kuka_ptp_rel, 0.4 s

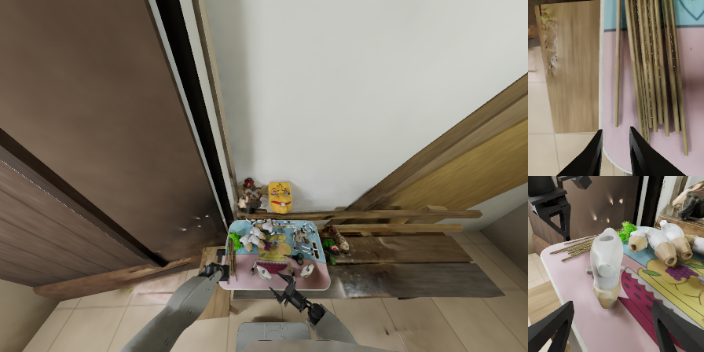R joints 18 -21 33 77 -4 30 18, 319 7 63, 59 79 -16, 80 -60 0, 69. L joints -13 38 -27 -95 64 43 -37, 366 288 39, 26 4 -96, 0 -100 -4, 24. Torso joints -76. Base. Camera 156 60 957, 72 0 -70, 0 -100 0

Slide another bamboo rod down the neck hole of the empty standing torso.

R: PTP_REL {A1 0.00, A2 0.01, A3 -0.06, A4 0.00, A5 0.02, A6 -0.01, A7 0.03}
R: GRIP(70.4)
L: PTP_REL {A1 2.81, A2 1.55, A3 -4.56, A4 2.21, A5 2.97, A6 -2.42, A7 -1.33}
L: GRIP(24.5)
